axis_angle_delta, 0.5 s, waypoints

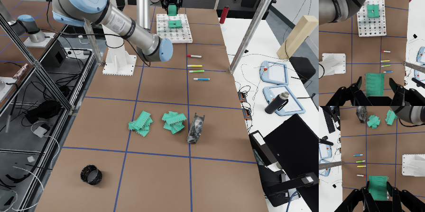R 432 -13 480, 12 5 -99, -99 1 -12, 59. L 432 81 489, 11 -5 -99, 99 -1 11, 88. Camera 419 -1140 1004, -3 57 -82, 100 7 1

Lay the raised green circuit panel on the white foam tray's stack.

right position: 0.0 -0.1 0.0; rotation: 0.66 -0.70 0.26 0.1; gripper: 2.6
left position: 0.1 -0.9 -0.9; rotation: -0.60 -0.55 0.59 0.8; gripper: 7.2
